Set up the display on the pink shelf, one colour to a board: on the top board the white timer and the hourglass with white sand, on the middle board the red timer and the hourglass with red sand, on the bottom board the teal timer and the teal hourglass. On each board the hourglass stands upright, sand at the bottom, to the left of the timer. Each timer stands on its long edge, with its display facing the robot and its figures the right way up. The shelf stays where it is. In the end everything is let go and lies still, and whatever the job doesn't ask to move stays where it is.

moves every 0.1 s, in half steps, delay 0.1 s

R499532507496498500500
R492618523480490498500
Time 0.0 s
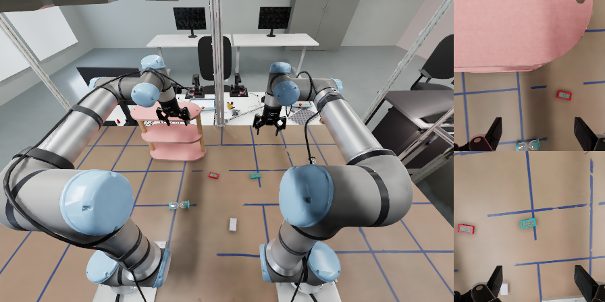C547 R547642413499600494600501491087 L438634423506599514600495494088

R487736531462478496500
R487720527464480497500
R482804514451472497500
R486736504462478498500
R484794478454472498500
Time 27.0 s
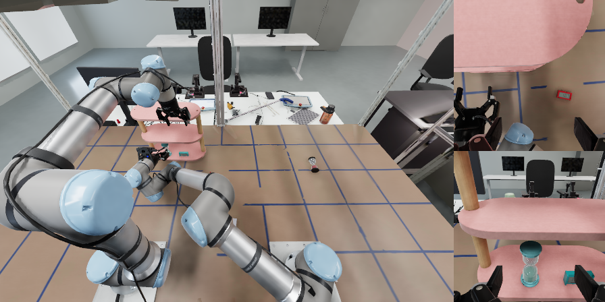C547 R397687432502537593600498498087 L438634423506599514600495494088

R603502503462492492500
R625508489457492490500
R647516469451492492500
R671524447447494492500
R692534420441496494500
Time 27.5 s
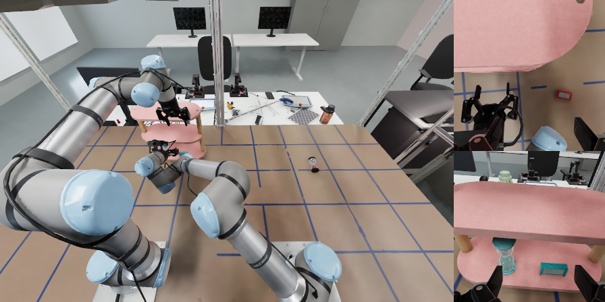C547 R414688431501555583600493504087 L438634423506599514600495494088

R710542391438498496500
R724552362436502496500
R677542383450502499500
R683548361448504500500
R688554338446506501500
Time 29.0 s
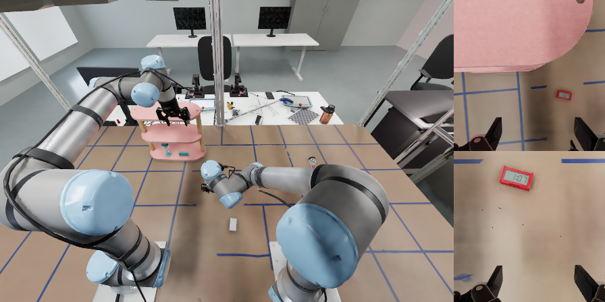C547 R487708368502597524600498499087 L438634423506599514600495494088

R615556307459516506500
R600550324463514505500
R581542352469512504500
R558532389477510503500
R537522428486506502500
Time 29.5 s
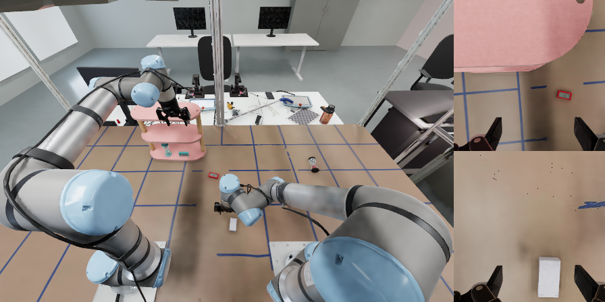C547 R503716342501600505600500493087 L438634423506599514600495494088

R522514458492504501500
R510508478
R506504489
R502502495
hold
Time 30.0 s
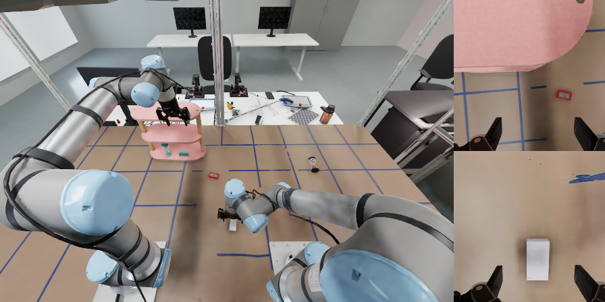C547 R506717335500600500600500491087 L438634423506599514600495494088

hold
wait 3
R500512500500500500491
R501524497500500500491
R501532497500502500491
R501536497
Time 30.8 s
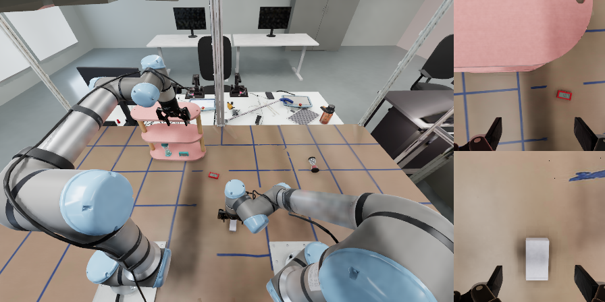C547 R507719334500600500600500490084 L438634423506599514600495494088

R501538497500502500489
R499534498500500500481
R499532498500500500481
R500526500500500500481
R500520500500500500489
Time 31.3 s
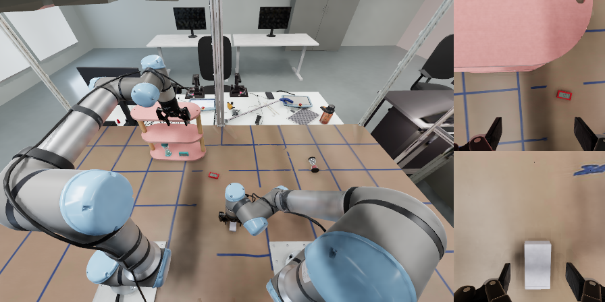C547 R507724334500600500599500490061 L438634423506599514600495494088

R500514500500500500460
R500508500500500500460
R500504500500500500460
R500502500500500500460
R500482500500500500460
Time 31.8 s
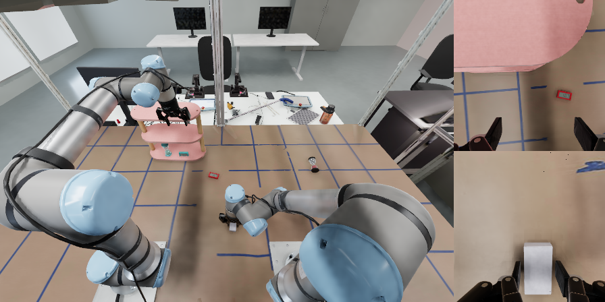C547 R507726334500600499599500489033 L438634423506599514600495494088

R500462500500500500467
R500416500500500500467
R497374503503500501467
R497390503
R498416501
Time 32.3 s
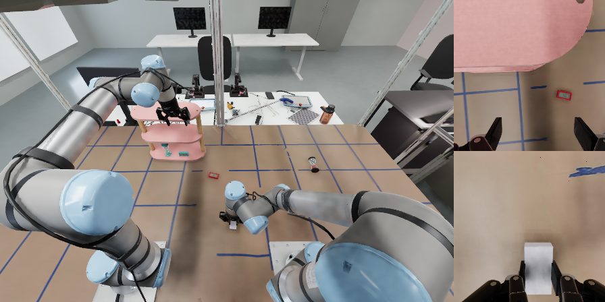C547 R507716334500600499599500489033 L438634423506599514600495494088

R500448500
R500472500
R498484501
R499492503
R499494503
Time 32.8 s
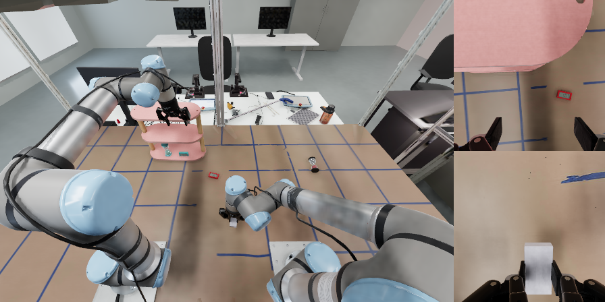C547 R507710334500600500599500489033 L438634423506599514600495494088

hold
hold
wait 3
R492502506499500503490
R464496523500504511490
R423488549503508523490
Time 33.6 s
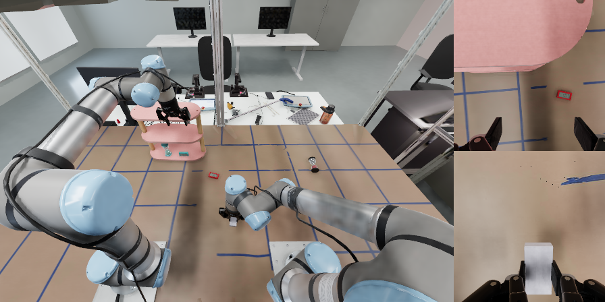C547 R507709334500600500599500490033 L438634423506599514600495494088

R377476584505512539490
R329462621505516554490
R288448653507518569490
R328454628506516556490
R308442647505514565490
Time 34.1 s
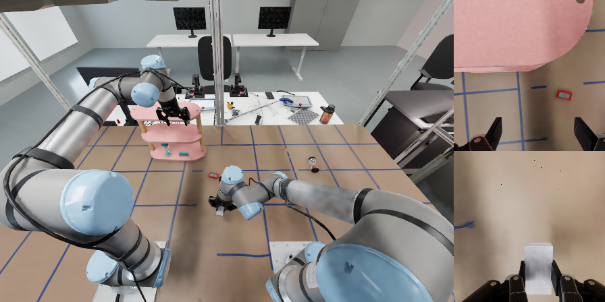C547 R484705350475597504595525483033 L438634423506599514600495494088

R294428661507512575490
R336440631506508560490
R319424649508506570490
R316412656508502577490
R355428625506500562490
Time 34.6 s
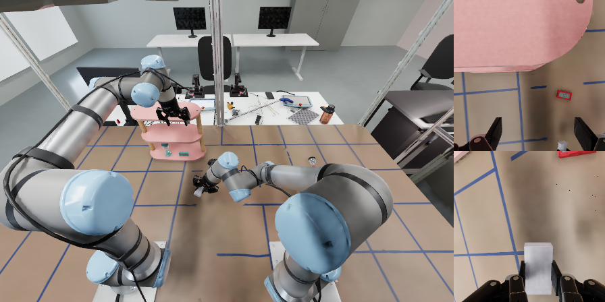C547 R459696369447584509582553480033 L438634423506599514600495494088

R353418630508496570490
R359416625509490574490
R367412622511484580490
R382418612514478581490
R406430591516474576490
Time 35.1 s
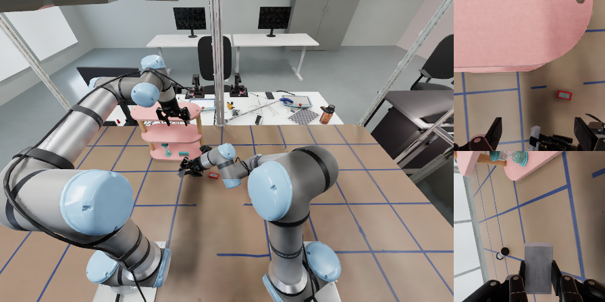C547 R435683390419558510556581485033 L438634423506599514600495494088

R433446567515472567490
R456464544515472557490
R474478526511476543490
R488490514509480531490
R496496506506488519490
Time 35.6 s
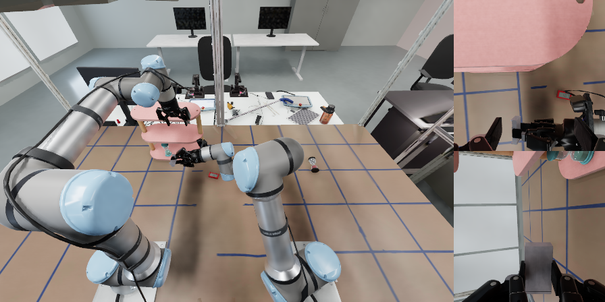C547 R424675400403525500525597498033 L438634423506599514600495494088

R500498504505492511490
R501500502502496506490
hold
hold
hold
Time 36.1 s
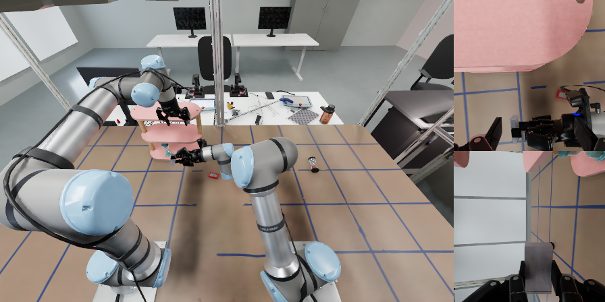C547 R424675400402521497521598501033 L438634423506599514600495494088

hold
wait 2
L494512496497494497500
L480542482486478486500
L461584462469454472500
L441626436449424454500
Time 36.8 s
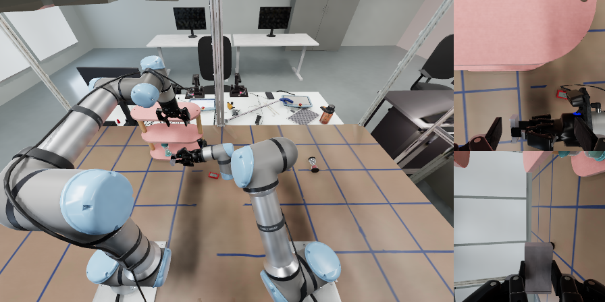C547 R424675401402521497521598501033 L437636422507599512600493497088

L429654413431396438500
L427662398414370423500
L432650394404350414500
L438626402397340408500
L446596421395340409500
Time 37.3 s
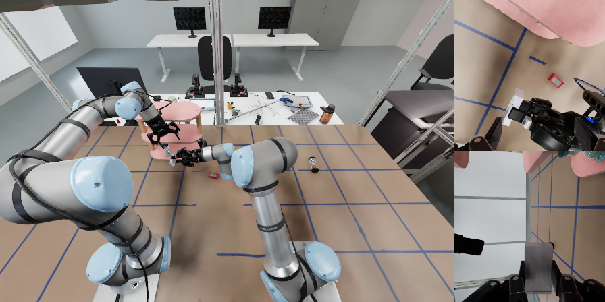C547 R424675401402521497521598501033 L427659409540591489579472555088

L451566445402350415500
L456542466415372425500
L464526482435402443500
L475514493458436461500
L486508497476462478500
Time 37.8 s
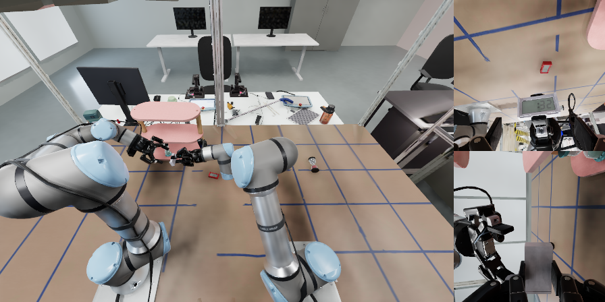C547 R424675401402521497521598501033 L419669401581559498506495600088

L493504499488480488500
L496502500493490494500
L497500499497496497500
hold
hold
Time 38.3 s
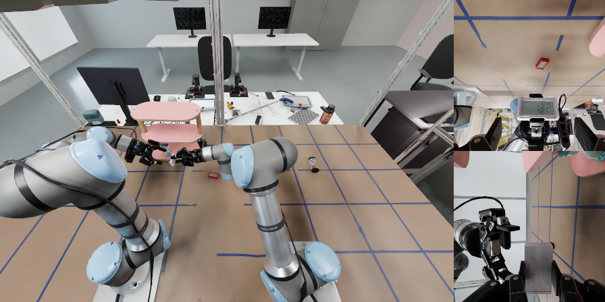C547 R424675401402521497521598501033 L419670400584555502498500600088

hold
hold
hold
R500500500535492501490
R500500500570486501490
R500500500614476503490
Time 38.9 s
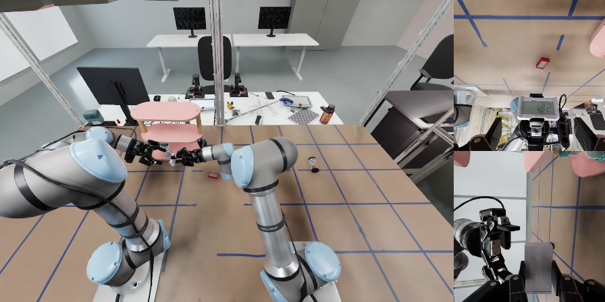C547 R424675401402521497521598505033 L418670400584554502497500600088

R500500500647470504490
R501500502668464504490
R501500502679462504490
R501500502686460505490
R500500500692460505490
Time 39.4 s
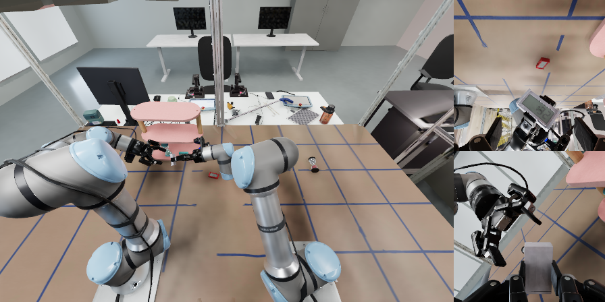C547 R424675401402521497513570570033 L418670400584555502498500600088

R500500500700458506490
R500500500706456506490
R500500500710456506490
R500500500715456506490
R500502500721454506490
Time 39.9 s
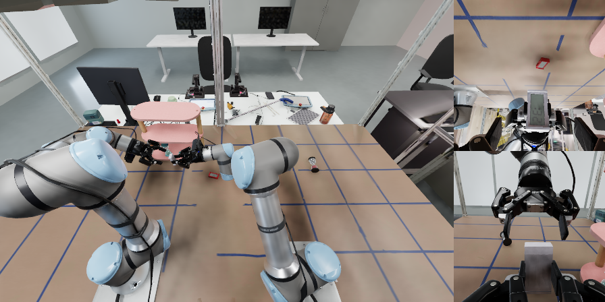C547 R424675401402520497495489599033 L418670400584555502498500600088

R500504500725454504490
R500504500723454505490
R500504500723454505490
R501504502681462503490
R501504502640472503490
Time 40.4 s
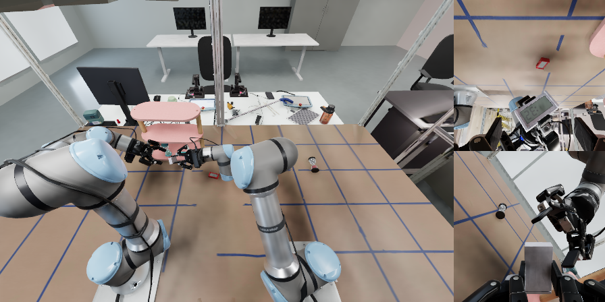C547 R424674400402521497481415550033 L418670400584555502498500600088

R501504502598480502490
R501502502559488501490
R501502502530494500490
R501502502513496501490
R501502502506498500490
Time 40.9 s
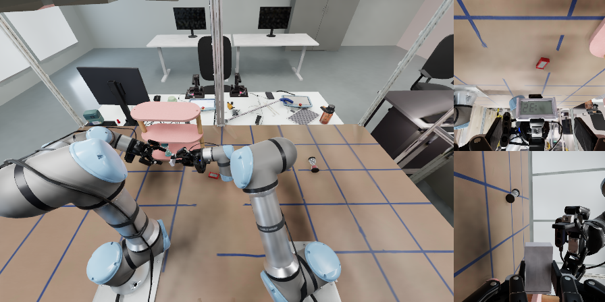C547 R424675400402521497479402501033 L418670400584555502498500600088

hold
hold
hold
hold
hold
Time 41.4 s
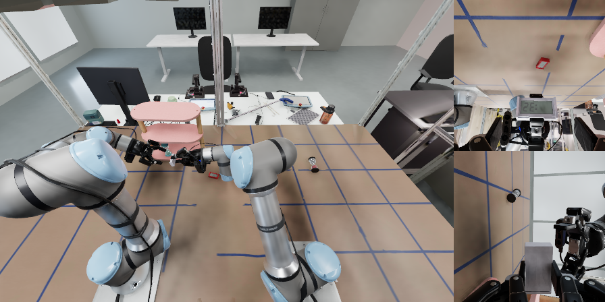C547 R424675400402521497479402499033 L418670400584555502498500600088

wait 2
L512504502
L522508502502498499500
L525508503
L531510502
L534514503
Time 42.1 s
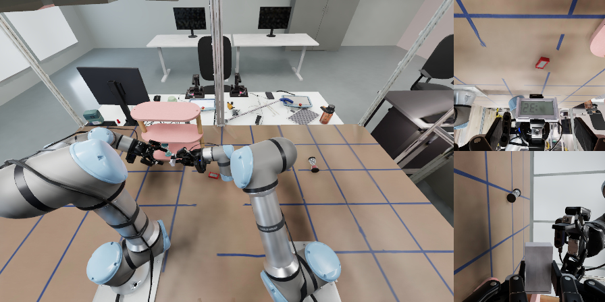C547 R424675401402521497479402500033 L421670401584554503497500600088

L529512501
L529514501503500501495
L529516501503500501495
L527516502503500501492
L527514502
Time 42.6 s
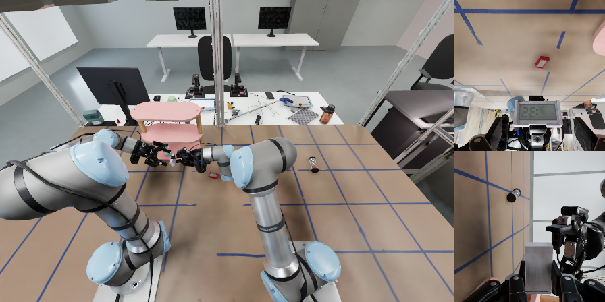C547 R424675401402521497479402499033 L425672401584554503497499600086

L522512502
L518510501
L512506502500500500460
L507504501500500500460
L504502500500500500460
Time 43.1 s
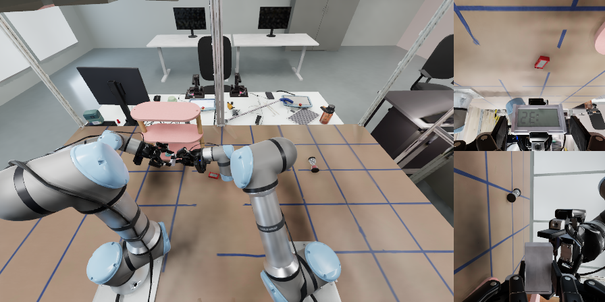C547 R424675401402521497479402499033 L428674401584555504497499600080

L502502499500500500460
L502502499500500500460
L502502499500502500460
R500500500500500500540 L502502499500502500460
R500498500500500500540 L502502499500502500460
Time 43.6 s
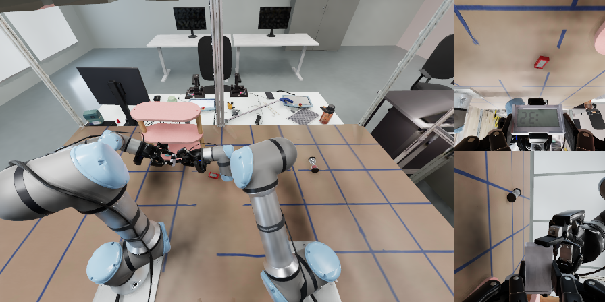C547 R424675401402521497479402499033 L428674401584555504496499600063

R500498500500500500540
R500498500500500500540
R511492500500500500540
R520484500500500500533
R523482499500500500519
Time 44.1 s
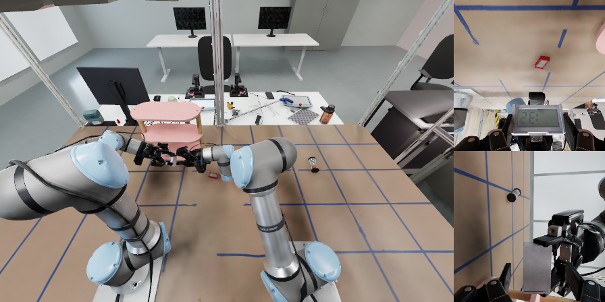C547 R425675401402521497479402499071 L428675401584554503497499600063

R530478500500500500515
R533476501500500500509
R538474502
R540474503
R542472502
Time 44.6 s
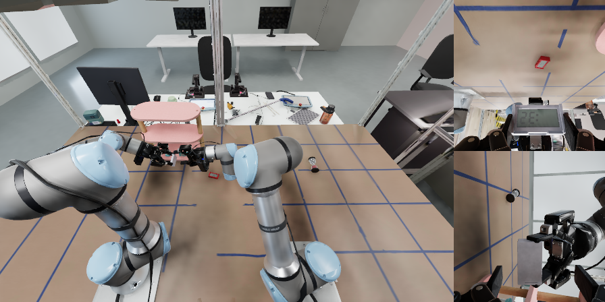C547 R429671401402521497479402499087 L428675401584555503497499600063

R542472502
R533478501
R553464502 L500478500
R572450502 L500456500
R574448502 L499452503500496500490
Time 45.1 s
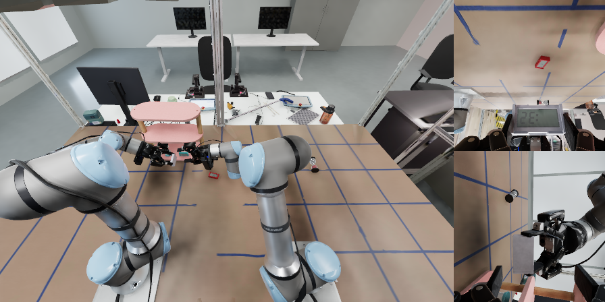C547 R436667401402521497479402499087 L428674401584554503497499600063

R570452501 L500456504500492500490
R559460501 L499466507498488501490
R550466501 L498474510498486501490
R546468501 L498480512498484501490
R544470501 L498484512498484501490
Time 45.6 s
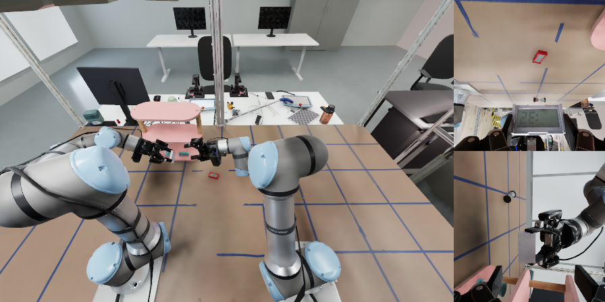C547 R445660401402521497479402499087 L428668402583555506493499600063

R533476501 L499488509498488501490
R524484501 L497482514498482501490
R517488499 L497476519497476503490
R513492499 L497468523497468503490
R509494501 L496472521497472503490
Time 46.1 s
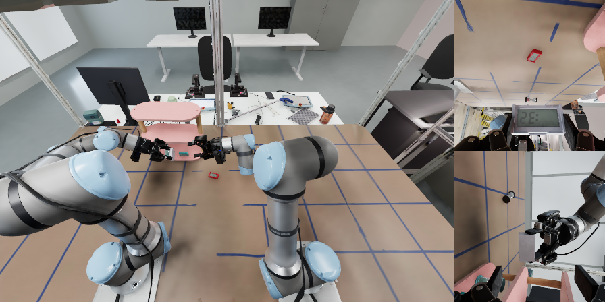C547 R449657401402521497479402499087 L428666404582556513485500599063

R509496501 L497468523497468503490
R509496501 L496468526497468503490
R509496501 L496464528497464503490
R507496501 L497470523496470502490
R506496500 L497468523496468502490
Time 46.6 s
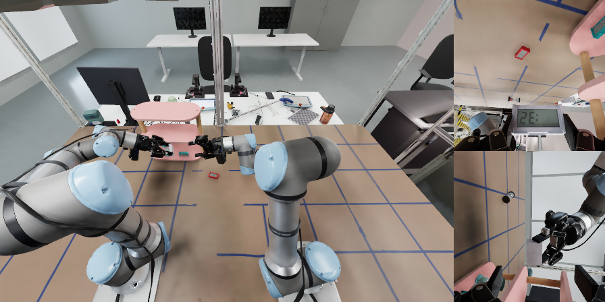C547 R450656401402521497479402499087 L427661408578558525468501595063

R506496500 L497468525496466502490
R506496500 L496466528497464503490
R506496500 L497470523497470503490
R507496501 L497470523497468503490
R507496501 L497468525496468502490
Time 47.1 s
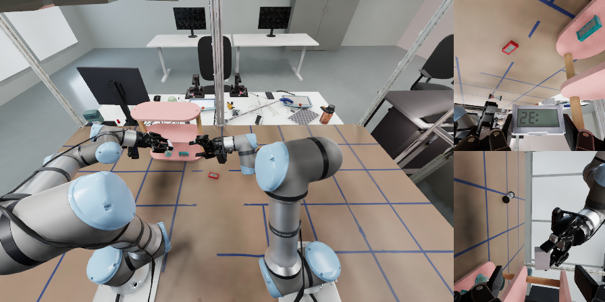C547 R451656401402521497479402499087 L426656412572559537453502588063

R507496501 L496466528496464502490
R507496501 L497472523496470502490
R507496501 L497470523497468503490
R506496500 L497468525497466503490
R508496499 L496466528495464504490
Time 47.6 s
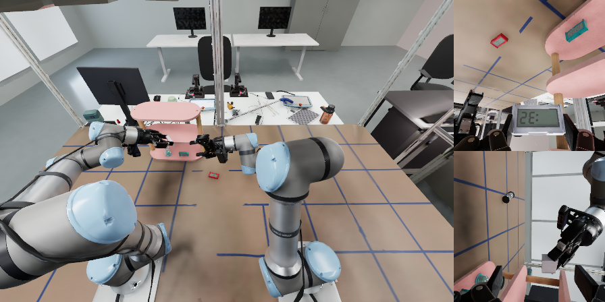C547 R452655401402521497479402499087 L426651416563561548437503578063

R506496500 L497472523497470503490
R506496500 L497470525496468502490
R507496501 L496470526496468502490
R509496501 L494468528497464503490
R507496501 L497472523497470503490
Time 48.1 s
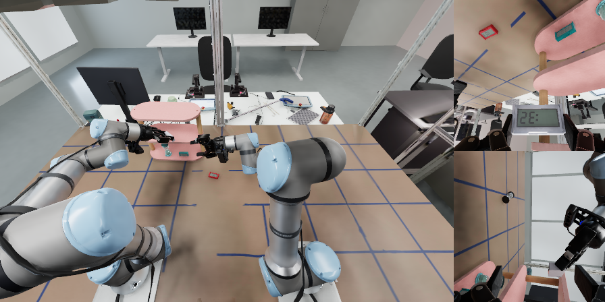C547 R453655401402521497479402499087 L425647419554563556426504567063

R507496501 L496468526497468503490
R507496501 L494466528497466503490
R507496501 L495464530497464503490
R506496500 L496470526497470503490
R506496500 L496470526497468503490
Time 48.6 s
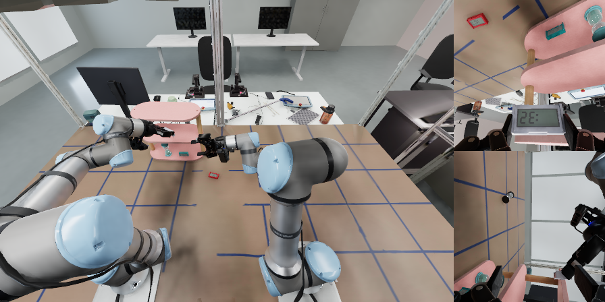C547 R454654401402521497479402499087 L425643423542565563416503553063

R506496500 L494470528497466503490
R508496499 L494468528497464503490
R506496500 L496472526496470502490
R507496501 L496472526496470502490
R507496501 L495472524496472502490
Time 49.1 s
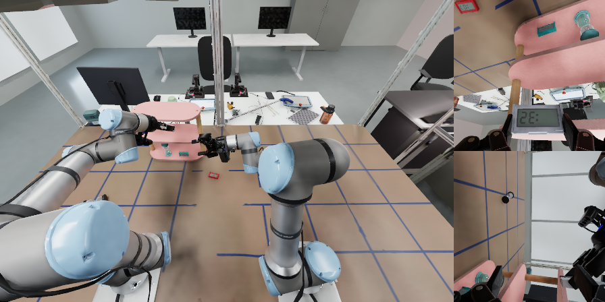C547 R455653401402521497479402499087 L424638427530567568408503538063

R507496501 L495474524499472503490
R506496500 L495474524499474503490
R506498500 L496478521499476503490
R504498500 L495480519499478503490
R504498500 L497482519498480501490
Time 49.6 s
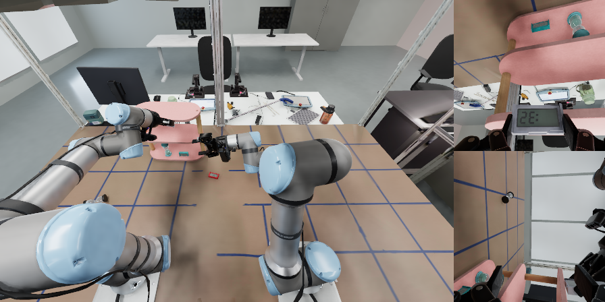C547 R455653401402521497479402499087 L423635431519569570403502525063

R504498500 L496482517498480501490
R504498500 L498484516498482501490
R504498500 L497486514498484501490
L498488512498486501490
L498488512498488501490
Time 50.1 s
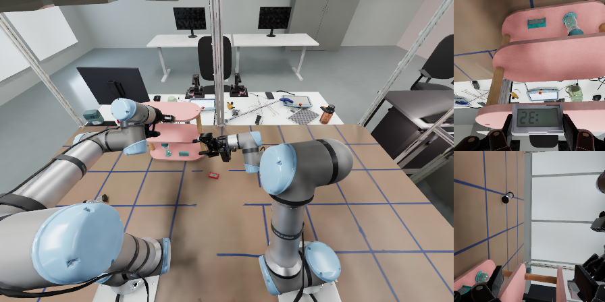C547 R456653401402521497479402499087 L423632433512569571401501515063

R502498499 L498490510498488501490
L498490510498490501490
L497492508498490501490
L499494507498492501490
R500500500 L498494505499492503490
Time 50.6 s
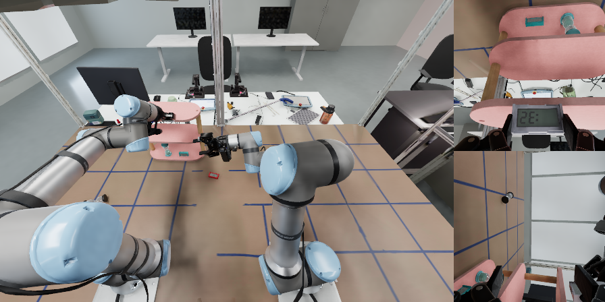C547 R456652401402521497479402499087 L422631435508570571400501510063

R501500502 L500494504501492502490
R503498501 L500494504500494500490
L499494507500494500490
L499494507500494500490
L499494507498492501490
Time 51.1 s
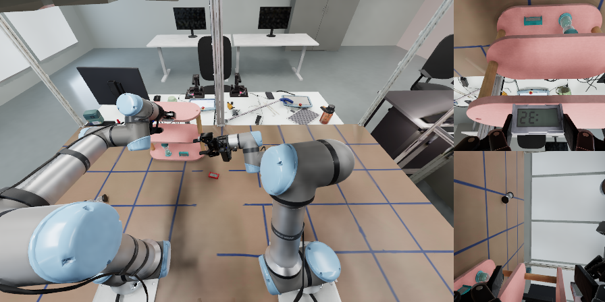C547 R456652401402521497479402499087 L422630436504570571400501506063

R502498499 L499496507498492501490
L499494507498492501490
R502498499 L498494505500492500490
R503498501 L500494504
R503500501 L499496503
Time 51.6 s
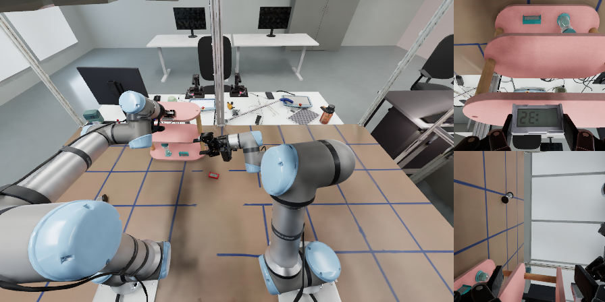C547 R457652401402521497479402499087 L422629437501571571400500502063

hold
hold
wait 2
L501500513
L502502525
L502502532
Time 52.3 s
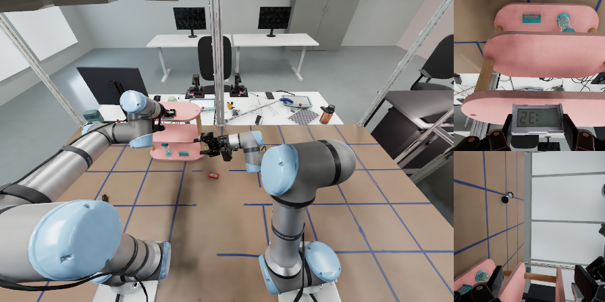C547 R457652402402521497479402499087 L422629437501570571400500501063

L503502538
L504502542
L503502540
L504504542
L503506544
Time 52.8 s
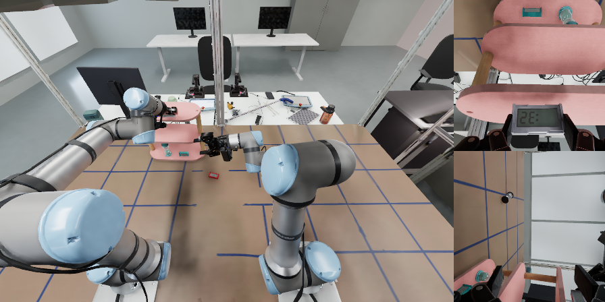C547 R457652402402521497479402499087 L422629444501570571400500501063

L503506540
L503512538
L503516533
L502520525
L501522517
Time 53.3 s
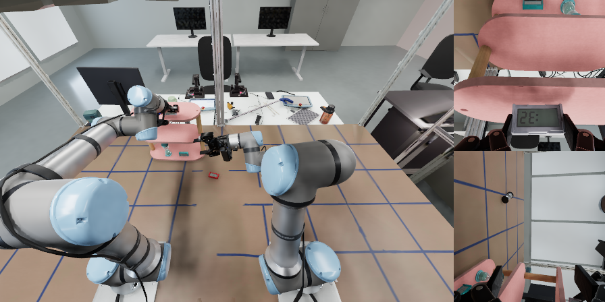C547 R457652402402521497479402499087 L423630449501570571400500501063

L499520509
L500516504
L500514500498500501525
L500512500498500501525
L500510500498500501525
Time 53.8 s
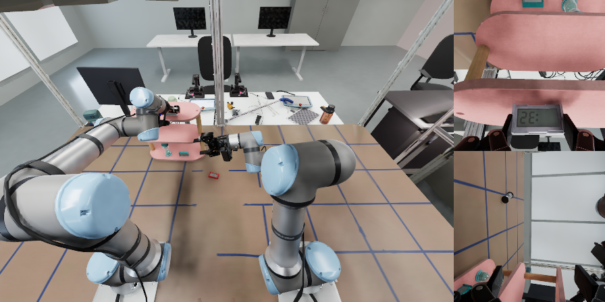C547 R457652402402521497479402499087 L423632451501570571400500500063

L499508498498500501525
L501496487500500500524
L501484476500500500507
L500458452
L500434433
